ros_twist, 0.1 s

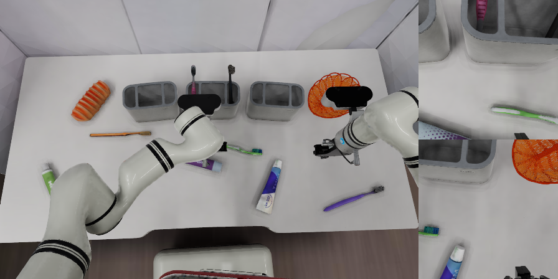R 345 -292 113, 3 1 -100, 2 -100 0, 0. L 380 4 55, 15 -10 -98, -2 -100 10, 0. Camera 151 21 877, 30 -1 -95, -2 -100 1

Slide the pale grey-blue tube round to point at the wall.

right_twist: {linear: {x: -0.012, y: -0.005, z: -0.013}, angular: {x: 0.01, y: 0.10, z: -0.03}}
right_gripper: {position: 0.000}
left_twist: {linear: {x: 0.007, y: -0.018, z: -0.004}, angular: {x: 0.00, y: 0.00, z: 0.00}}
left_gripper: {position: 0.000}
